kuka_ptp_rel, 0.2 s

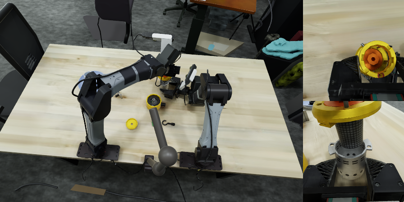R joints 4 132 50 58 -64 -22, 421 -48 25, 34 92 -18, 94 -35 0, 56. L joints -43 105 91 -35 -21 -28, 417 -42 185, 69 -13 -72, -13 -99 6, 72. Camera -170 -8 846, 50 3 -87, 9 -100 2

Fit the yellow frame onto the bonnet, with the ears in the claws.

R: PTP_REL {A1 -0.01, A2 0.21, A3 -0.06, A4 -0.04, A5 0.00, A6 -0.01}
R: GRIP(14.8)
L: PTP_REL {A1 -0.13, A2 1.24, A3 0.21, A4 0.04, A5 -0.13, A6 -0.07}
L: GRIP(30.4)
